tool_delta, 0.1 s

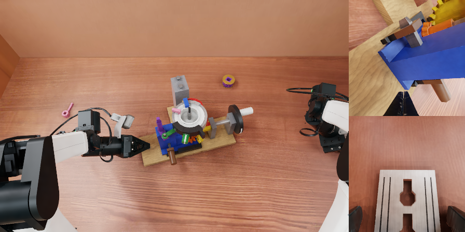R 498 741 314, 70 71 -8, -12 1 -99, 79. L -135 695 289, 84 50 21, 54 -74 -39, 0. Camera 754, -5 87 49, 100 6 0

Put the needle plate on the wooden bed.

R499502502500500499501 L500500500500500500500
